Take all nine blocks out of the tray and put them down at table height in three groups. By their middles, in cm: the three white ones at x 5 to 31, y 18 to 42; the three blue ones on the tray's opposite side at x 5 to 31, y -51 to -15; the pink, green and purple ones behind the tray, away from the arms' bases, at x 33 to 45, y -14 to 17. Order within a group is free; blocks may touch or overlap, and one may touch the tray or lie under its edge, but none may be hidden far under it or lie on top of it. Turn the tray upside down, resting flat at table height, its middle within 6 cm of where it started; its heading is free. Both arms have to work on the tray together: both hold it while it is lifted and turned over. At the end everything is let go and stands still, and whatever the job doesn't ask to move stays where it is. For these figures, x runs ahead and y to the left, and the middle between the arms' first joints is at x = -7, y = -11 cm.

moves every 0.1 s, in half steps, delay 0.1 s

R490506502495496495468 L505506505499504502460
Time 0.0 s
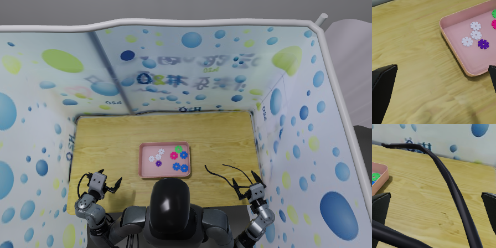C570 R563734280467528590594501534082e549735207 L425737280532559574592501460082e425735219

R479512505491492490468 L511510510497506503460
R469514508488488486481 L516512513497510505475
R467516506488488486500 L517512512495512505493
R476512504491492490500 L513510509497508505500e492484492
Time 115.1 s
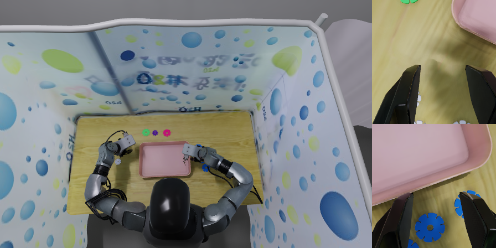C570 R510770311463590521529490595041e557713273 L435770319535588530545512412040e417717260

R481496523505488497500 L534498504501516504500
R481496523505488497500 L532500504501516506500
R481498523506486499500 L534500504501518506500
R477496524506486499500 L536502505501520506500
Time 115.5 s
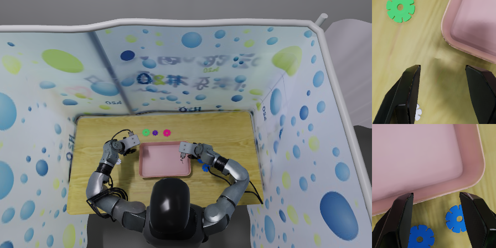C570 R507770314463591520521488597041e553713276 L440769320536589528537514408040e418718262

R478496526505486497500 L536502505503520505500e512516514
R476496527505486497500 L536502505503518505500e514516513
R485496522505490497500 L529496507503514505500
R486496520506490499500 L525494508503512505500
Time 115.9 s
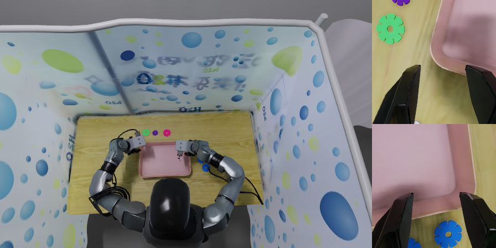C570 R503770317462591518513486598041e549713278 L445770320536590525527515405040e420719264

R484494520506490499500 L527496510503514503500
R483494521506490499500 L528502505503514503500
R484494520506490499500 L526502506503514503500
R486494518503492497500 L524500504503512505500
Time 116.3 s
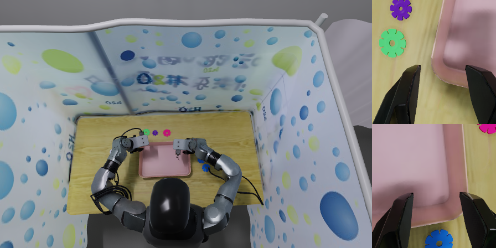C570 R500771320461591518508484598041e546713280 L449770321536590524522517404040e421720266

R486494518503492497500 L526498506503512503500
R488494517506492499500 L522500505503512503500
R489494515506494499500 L522500505503510503500
R489494515504494499500 L518498506503510503500
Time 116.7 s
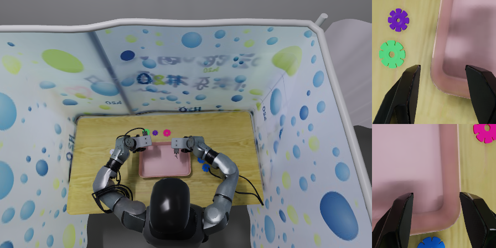C570 R498771322461591517504483598041e543713281 L452770322536590523516518403040e422720267

R489494513504494499500 L519498503503510503500
R495494512 L515498502502508501500
R494494510 L513500503502506501500
R492492510504496499500 L516500504502508501500
